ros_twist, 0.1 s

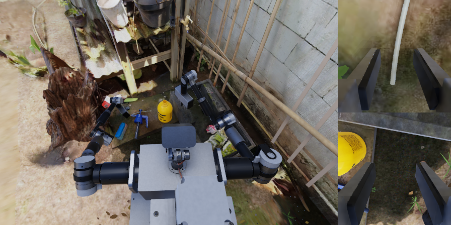R 525 -92 369, 4 -5 -100, -85 -53 0, 32. L 682 386 30, 14 -22 -96, -83 -56 1, 26. Camera -198 40 1450, 53 -2 -85, -4 -100 0

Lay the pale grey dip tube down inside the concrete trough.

right_twist: {linear: {x: 0.000, y: 0.000, z: 0.000}, angular: {x: 0.00, y: 0.00, z: 0.00}}
right_gripper: {position: 0.031}
left_twist: {linear: {x: -0.001, y: -0.004, z: -0.004}, angular: {x: 0.00, y: 0.00, z: 0.00}}
left_gripper: {position: 0.025}
